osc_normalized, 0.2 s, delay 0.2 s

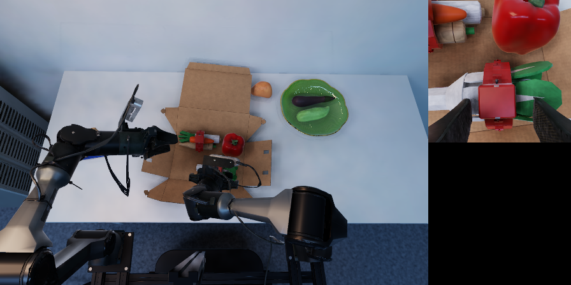R 204 -34 75, 54 -25 -80, -21 -96 17, 52. L 243 102 236, 19 -85 -50, -8 49 -87, 47. Camera -2 -2 863, 36 -2 -93, -1 -100 2

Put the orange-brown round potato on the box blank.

[-0.036, 0.029, 0.161, 0.125, 0.039, 0.018, -0.06, 0.000, 0.000, 0.000, 0.000, 0.000, 0.000, 0.05]
